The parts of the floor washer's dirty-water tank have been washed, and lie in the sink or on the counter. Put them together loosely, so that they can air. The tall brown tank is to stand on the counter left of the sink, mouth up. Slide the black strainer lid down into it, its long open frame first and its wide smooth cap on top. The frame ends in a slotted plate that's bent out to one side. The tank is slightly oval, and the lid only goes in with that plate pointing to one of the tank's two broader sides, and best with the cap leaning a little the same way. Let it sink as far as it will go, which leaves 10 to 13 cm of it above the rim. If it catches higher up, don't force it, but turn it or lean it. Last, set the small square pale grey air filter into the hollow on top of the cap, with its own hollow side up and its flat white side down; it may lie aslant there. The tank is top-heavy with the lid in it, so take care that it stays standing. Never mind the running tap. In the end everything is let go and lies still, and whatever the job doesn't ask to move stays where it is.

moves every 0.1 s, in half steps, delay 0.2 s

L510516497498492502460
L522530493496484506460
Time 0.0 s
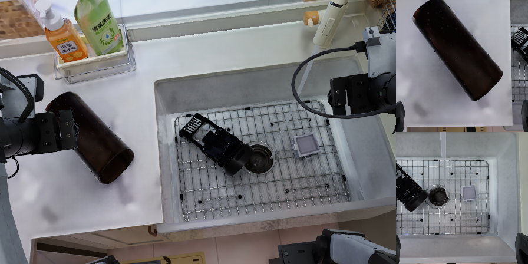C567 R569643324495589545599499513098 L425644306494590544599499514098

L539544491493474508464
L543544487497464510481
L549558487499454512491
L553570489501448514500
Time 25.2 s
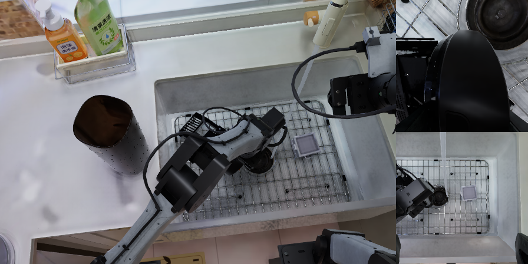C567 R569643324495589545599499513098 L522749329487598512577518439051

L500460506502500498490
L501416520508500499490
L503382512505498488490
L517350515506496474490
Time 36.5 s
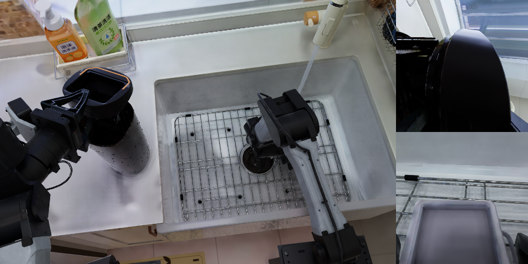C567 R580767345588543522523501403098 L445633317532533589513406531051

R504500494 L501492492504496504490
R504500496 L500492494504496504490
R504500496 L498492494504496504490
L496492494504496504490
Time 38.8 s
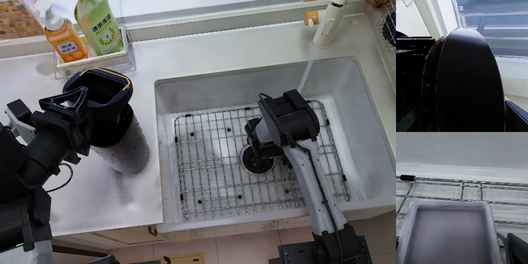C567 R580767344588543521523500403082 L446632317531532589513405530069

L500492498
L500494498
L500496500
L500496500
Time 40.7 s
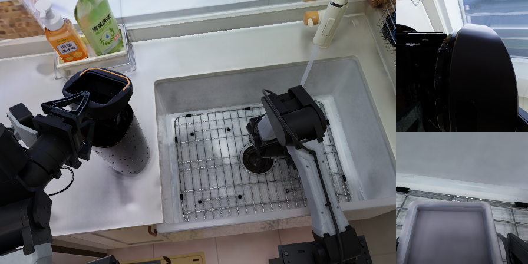C567 R580756341588544519525492404082 L446634315530535588514407533069

R387368509486462535500 L496468474506504500500
R386374502484458535500 L498474470504504498500
R382376500486456537500 L498476468504506498500
R375372504491452540500 L498474466504506498500
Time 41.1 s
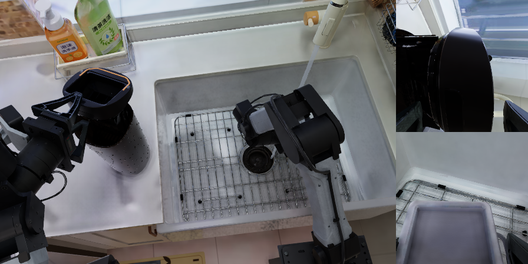C567 R563730345574558533545493411082 L444630312529534589514406531069

R367364509497450542500 L498472466504506498500
R367364505499446542500 L499470462506506500500
R365362503501444540500 L499470460508506501500
R366360497501442540500 L499470458508508501500
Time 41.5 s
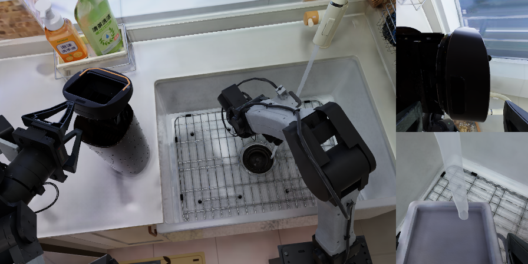C567 R545709347553570547565502424082 L441629306528534589513406532069

R366358493503440538500 L501470458508508501500
R366356489505436538500 L501468460508510501500
R367354483508434537500 L503468462510510501500
R367352477510432535500 L504468468512512503500
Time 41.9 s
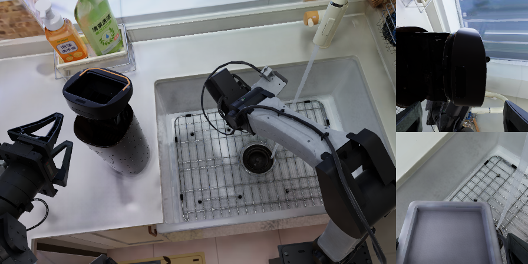C567 R527689348526575560581516444082 L439627299527535590511406533069

R368350471510430535500 L506470474512512505500
R368346465514428533500 L505476486512512505500
R368342463516426533500 L504482498510510505500
R365342457520424531500 L504488502506508500500
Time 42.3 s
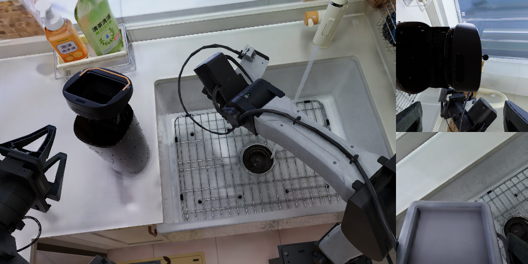C567 R510669348496573568590532471082 L439624294527533591514406530069

R363342455522422532500 L504490500504506496500
R361348445524418528500 L504490500504504496500
R360352441526414526500 L502490502504504496500
R360366431529410518500 L502490502502504494500
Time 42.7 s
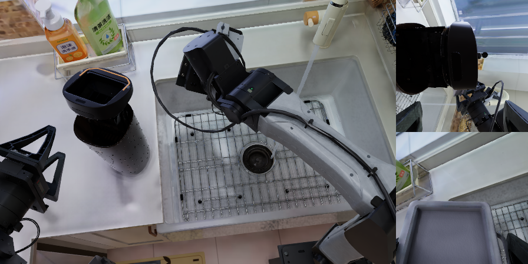C567 R491647346464563569589545506082 L439624294528532590516405528069

R361382425531406512500 L502492500502504494500
R365404417534406508500 L502490502502504494500
R372412411538406507500 L502490502502504494500
R384426410538412505500 L500492502502502494500
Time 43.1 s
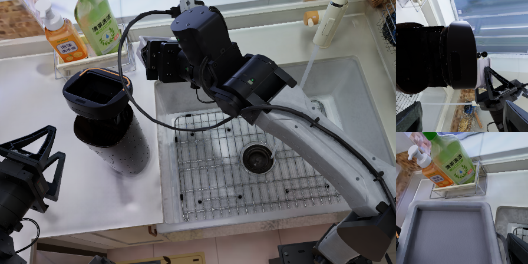C567 R473629341436549558576546545082 L439624294529532590517405528069

R392434413538416505500 L502492500502502494500
R405448418536426504500 L502492500502502494500
R417456422532434506500 L502492500502502494500
R428472435524450506500 L502492500502502494500
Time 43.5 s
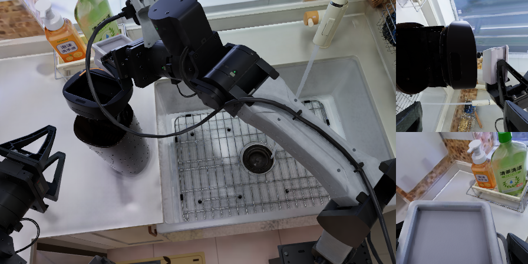C567 R458621334418541540555535576082 L439624294529532590516405528069

R435482448516462507500 L502492500502502494500
R460490463508476505500 L502492500502502494500
R484494475502486504500 L500492502
R492484475502488504500 L500494502
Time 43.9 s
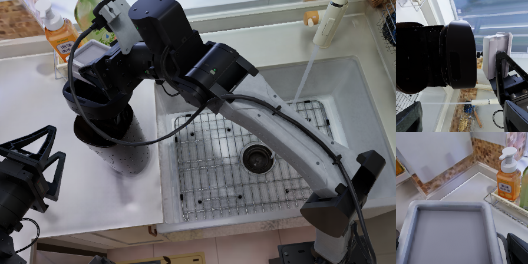C567 R450622331414539531543527586082 L439624294529531590516405527069

R494482474500488506500 L498496502
R492482471500488506500 L498496502
R492482469500488506500 L498496502
R492482469500488506500 L498496502
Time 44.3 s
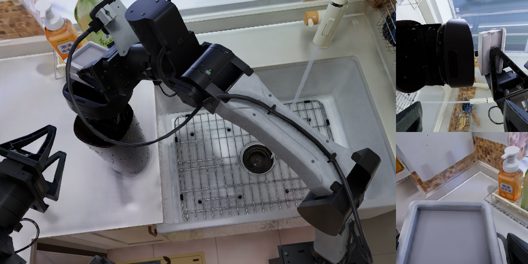C567 R449623331413539531543526586082 L440623294530530590516405527069

R492482471500488506500 L498496502
R494482472500488506500 L498496502
R494482472500488506500 L498496502
R492482469500488506500 L498496502
R492482469500488506500 L498496500
R492484469500488506500
R494484472500488504500
R494484472498488504500
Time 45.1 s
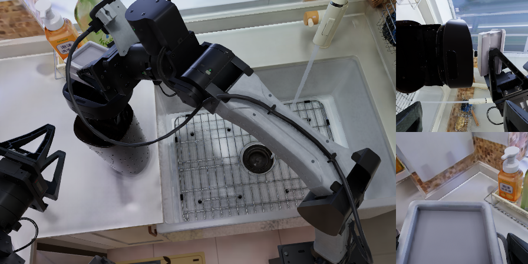C567 R449622332413539531543526587082 L439623294530530591514405527069

R494484472498488504500
R492484469498488504500
R492482469500488506500
R492482471500488506500
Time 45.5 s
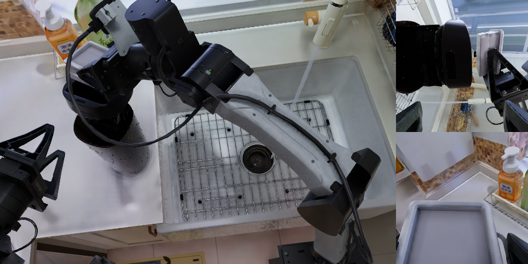C567 R449623332413539531543526587082 L439622294530530591514405526069

R498486464498484506500
R503488456497480508500
R499494450497476510500
R504486446497474512500
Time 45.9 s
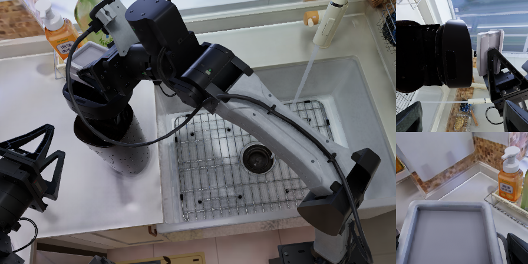C567 R449623331413539530542526587082 L439623294530530591514405527069

R506474446499476512500
R508468446501478512500
R507470448501482512500
R505476450501484512500
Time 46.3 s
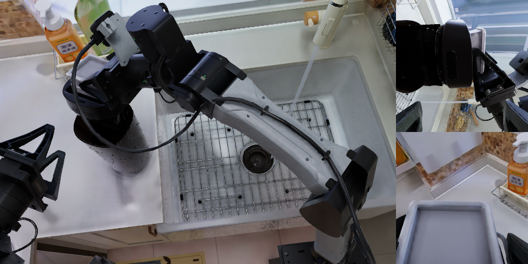C567 R448629329412540524537528588082 L439623294530530591514405527069

R504478472501490508500
R503484492502496504500
R501482492500496504500
R501482490500496504500
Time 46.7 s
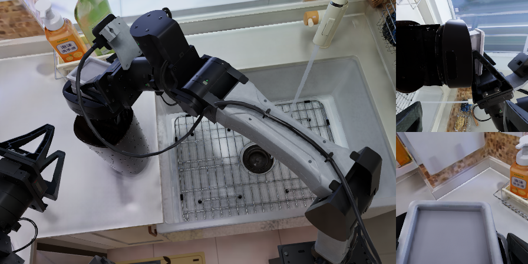C567 R448630329411538524536528589082 L439623294530530591514405527069

R501482488500494504500
R499482488500494504500
R499482488500494504500
R499482488500494504500
R499482488500494504500
R499482488500494504500
R499482488500494504500
R499486490500494504500
R499490490500496504500
R499492490
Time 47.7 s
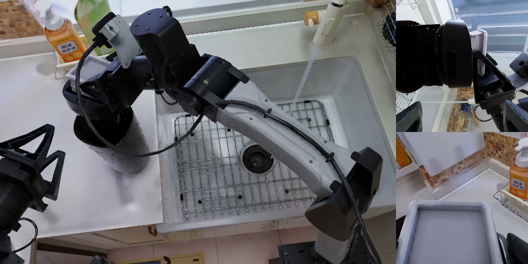C567 R448629329411537525536528589082 L439623294530530591514405527069

R499492490
R501492490
R501492490
R499492490
R499492490
R499492490
R501492490
R501492490
R499492490500496502516
R499492490500496502516
R499492490500496504510
R499492490
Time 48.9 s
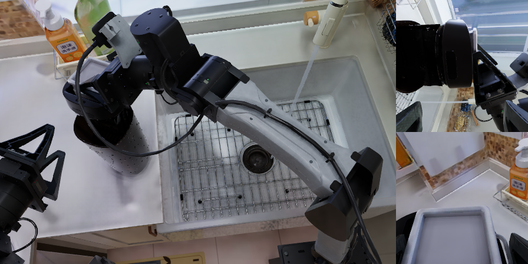C567 R448629329411537525536528589097 L439623294530530591514405527069

R499492490
R501494490
R522474497500500502500
R546456507502502500500
R565452494500500500500
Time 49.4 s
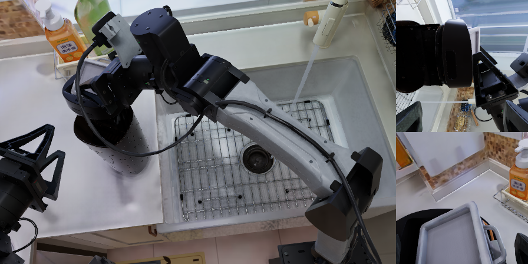C567 R448629329411538525536528589097 L439623294530530591514405527069

R572448475500496502500
R573434451502492506500
R572426443505490510500
R559442452503492508500
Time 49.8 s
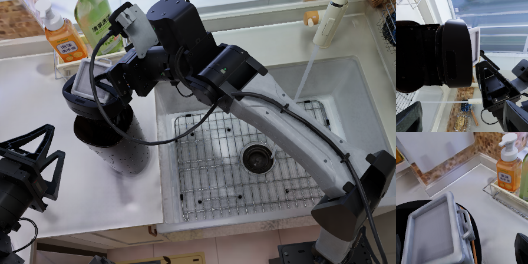C567 R458624331413541527540528587097 L439623294530530591514405527069

R549466461502492504500
R528492472498492500500
R514504477498492500500
R507506478498492500500
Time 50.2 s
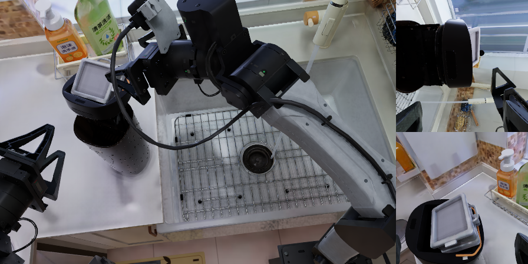C567 R466615327411536528538527588097 L439623294530530591514405527069

R507502478498494500500
R507498480498494502500
R507498480498494502500
R507498480
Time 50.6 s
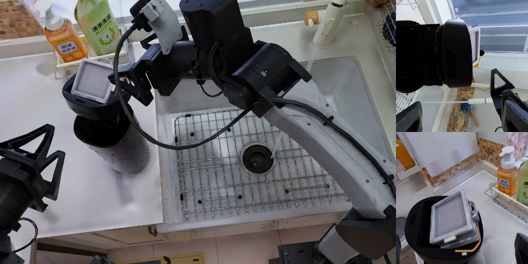C567 R466616327411537527538527589097 L439623294530530591514405527069

R507498480
R507498480
R507498480
R507498480
R507496482
R507494488
R503496492
hold
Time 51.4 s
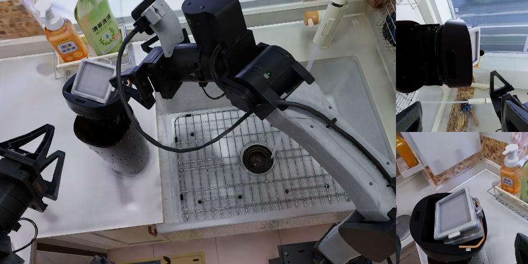C567 R467616325410537525536528589097 L439623294530530591514405527069

hold
hold
hold
hold
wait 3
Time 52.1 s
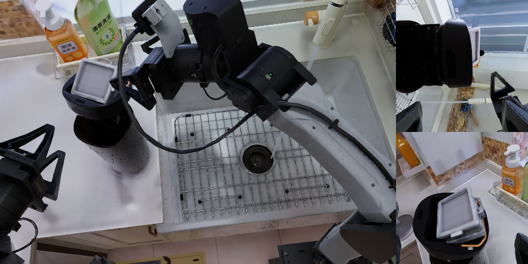C567 R467616324410537524535528589097 L439623294530530591514405527069

hold
hold
hold
hold
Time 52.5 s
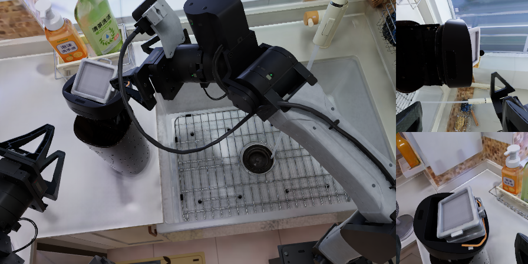C567 R467616324410537524535528589097 L439623294530530591514405527069

hold
hold
hold
hold
